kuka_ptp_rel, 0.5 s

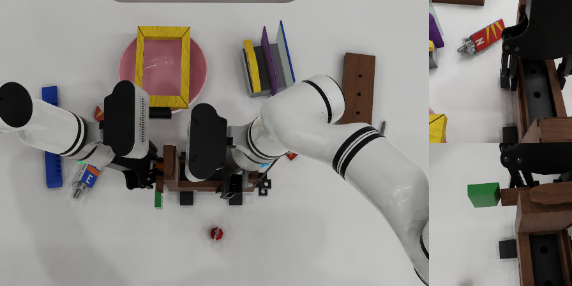R joints 68 115 -129 -32 -104 -60 123, 367 -8 47, 1 26 -97, 100 0 0, 52. L joints -50 -101 128 35 -98 -59 88, 373 97 55, 1 -48 -88, -100 1 -1, 15. Camera 165 5 950, 27 0 -96, 0 -100 0

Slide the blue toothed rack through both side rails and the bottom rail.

R: PTP_REL {A1 -0.05, A2 0.02, A3 0.03, A4 -0.01, A5 0.02, A6 0.04, A7 0.02}
R: GRIP(10.0)
L: PTP_REL {A1 2.52, A2 7.83, A3 0.23, A4 11.90, A5 0.06, A6 -2.82, A7 -6.41}
L: GRIP(14.5)
